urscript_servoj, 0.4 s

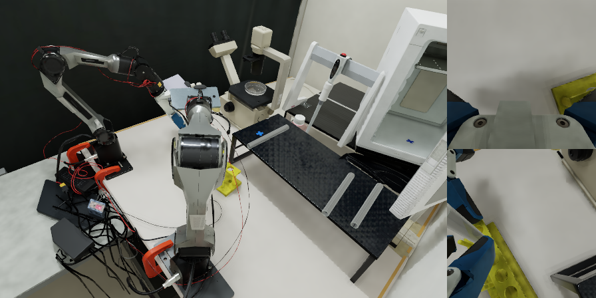R joints 52 85 -62 -1 29 131, 246 77 134, 30 58 -76, 89 -45 1, 38. L joints -15 68 -42 3 41 132, 287 209 70, 50 -18 -85, -21 -97 8, 142. Camera -196 -567 761, 51 54 -67, 77 -63 7
servoj([0.9103, 1.4918, -1.0815, -0.0096, 0.5124, 2.2866]) # right
rq_move(186) # right
servoj([-0.2622, 1.1876, -0.7337, 0.0606, 0.7109, 2.2970]) # left
rq_move(0) # left

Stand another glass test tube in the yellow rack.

servoj([0.9096, 1.4712, -1.0921, -0.0066, 0.4958, 2.2900]) # right
rq_move(180) # right
servoj([-0.2605, 1.1917, -0.7198, 0.0657, 0.7271, 2.3070]) # left
